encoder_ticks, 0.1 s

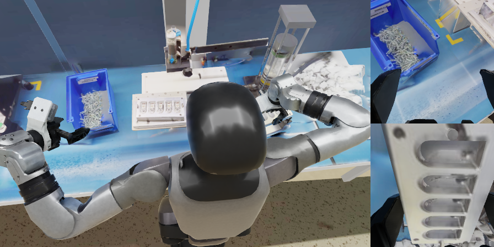R joints -75 -91 70 -30 2 31 71, 250 -229 96, 17 -12 -98, 94 31 13, 76. L joints 41 70 85 -3 -37 50 -85, 166 348 210, 70 -39 -60, -46 -89 4, 81. Camera -185 74 740, 54 -3 -84, -6 -100 0
1191,1016,2845,1707,2074,2401,2857,76,2511,2847,3011,2016,1629,2612,1081,81

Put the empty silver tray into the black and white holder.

1212,1031,2858,1709,2065,2412,2832,55,2511,2847,3011,2016,1629,2612,1081,81
